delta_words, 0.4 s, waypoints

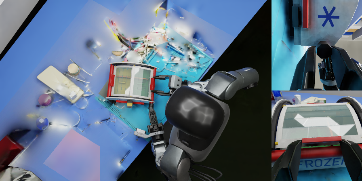R 76 1130 230, -98 17 14, 15 4 99, 50. L 63 1149 131, -21 -1 98, 0 -100 -1, 20. Camera 1206, 0 98 18, 100 0 0

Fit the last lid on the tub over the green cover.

R right 0 tipaway 0 close 43 L right 2 down 2 away 8 tipaway 0 close 20
